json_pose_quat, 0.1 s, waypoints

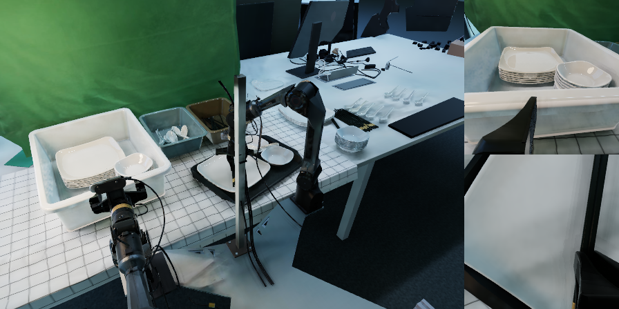R 244 -141 44, 2 4 -100, -45 -89 -5, 12. L 183 289 159, 98 -7 -19, -6 -100 4, 100. Camera -569 300 772, 72 -38 -59, -47 -88 0
{"right": {"position": [0.244, -0.141, 0.044], "rotation": [0.023, -0.973, 0.229, -0.005], "gripper": 0.012}, "left": {"position": [0.183, 0.289, 0.159], "rotation": [0.035, 0.770, -0.011, 0.637], "gripper": 0.100}}

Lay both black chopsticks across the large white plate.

{"right": {"position": [0.243, -0.142, 0.029], "rotation": [0.019, -0.973, 0.228, -0.003], "gripper": 0.028}}
